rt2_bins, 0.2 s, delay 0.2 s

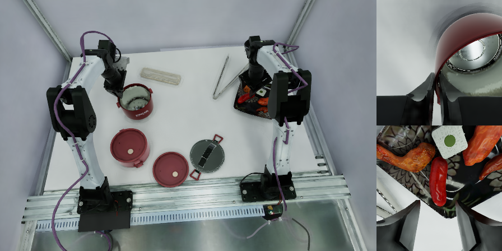R 429 -303 77, 10 -23 -97, -90 -43 1, 54. L 440 264 90, 24 -7 -97, -25 -97 1, 8. Camera -151 -8 888, 46 -2 -89, -7 -100 -2

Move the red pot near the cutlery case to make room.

0 128 128 128 128 128 128 101 128 127 133 128 128 127 255
